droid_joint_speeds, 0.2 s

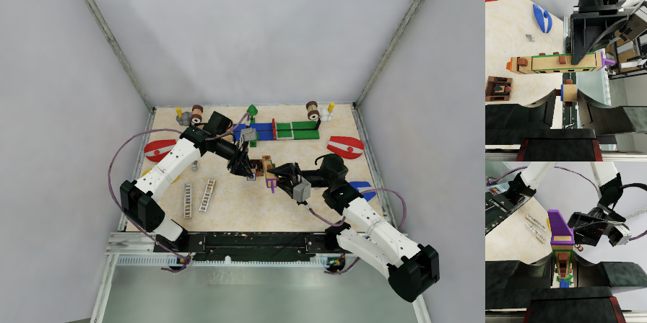R joints 29 47 32 9 -63 -60, 172 -55 284, -4 100 -2, 59 4 81, 31. L joints -34 89 86 -57 61 19, 194 12 272, -28 -87 -41, -83 0 55, 43. Camera -156 12 972, 49 4 -87, 1 -100 -4

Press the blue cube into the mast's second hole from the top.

[0.12, 0.06, -0.02, 0.18, 0.11, 0.03, 1.00, 0.01, 0.01, 0.00, -0.01, 0.01, 0.01, 1.00]
